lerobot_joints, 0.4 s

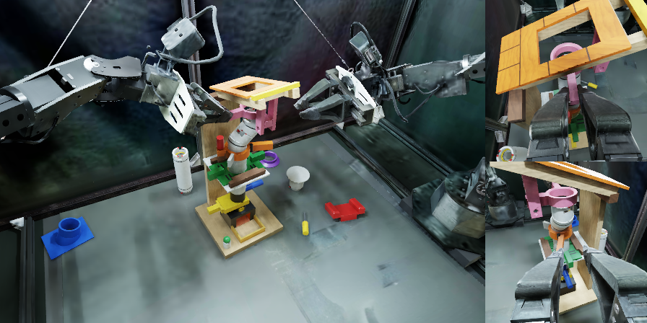R joints -60 -21 50 -75 -51 59, 214 -145 280, 17 97 -14, 98 -18 0, 20. L joints 39 -2 9 -53 41 64, 220 13 310, 0 -88 -48, -100 -1 1, 8. Camera -225 189 633, 67 -32 -67, -42 -91 1
{"right_j1.pos": -59.6, "right_j2.pos": -21.2, "right_j3.pos": 50.1, "right_j4.pos": -74.7, "right_j5.pos": -50.6, "right_j6.pos": 58.6, "right_grip.pos": 28, "left_j1.pos": 38.7, "left_j2.pos": -2.0, "left_j3.pos": 9.0, "left_j4.pos": -52.6, "left_j5.pos": 41.0, "left_j6.pos": 64.4, "left_grip.pos": 12}

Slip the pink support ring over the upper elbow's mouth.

{"right_j1.pos": -59.6, "right_j2.pos": -21.2, "right_j3.pos": 50.1, "right_j4.pos": -74.7, "right_j5.pos": -50.6, "right_j6.pos": 58.6, "right_grip.pos": 30, "left_j1.pos": 38.6, "left_j2.pos": -1.9, "left_j3.pos": 9.5, "left_j4.pos": -53.2, "left_j5.pos": 40.4, "left_j6.pos": 64.8, "left_grip.pos": 0}
